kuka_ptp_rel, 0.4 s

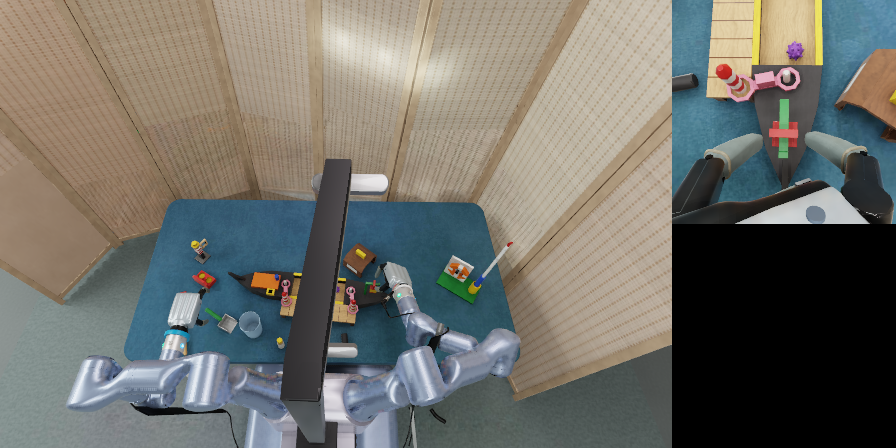R joints 19 -83 46 -128 -13 62 -67, 381 -183 149, 2 52 -85, 100 -8 -3, 33, tips 3 71 132, 5 127 139, -7 87 84, -25 86 81, -44 91 80. L joints 1 -64 0 -103 91 87 16, 277 383 157, 39 -26 -88, 92 4 40, 84, tips -1 44 137, -1 146 145, 11 83 87, 29 83 82, 48 89 80. Camera -164 -31 1333, 55 0 -83, 2 -100 2

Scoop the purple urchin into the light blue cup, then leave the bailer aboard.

R: PTP_REL {A1 -13.35, A2 8.48, A3 7.64, A4 3.18, A5 -1.21, A6 -23.60, A7 9.45}
R: GRIP(39.5)
L: PTP_REL {A1 -5.20, A2 2.06, A3 2.32, A4 10.18, A5 5.59, A6 -3.58, A7 -6.08}
L: GRIP(66.0)
L: SET_thumb({thumb_x 0.3, thumb_y 6.4, thumb_z 0.5})
L: SET_index({index_x 0.8, index_y -7.2, index_z 0.5})
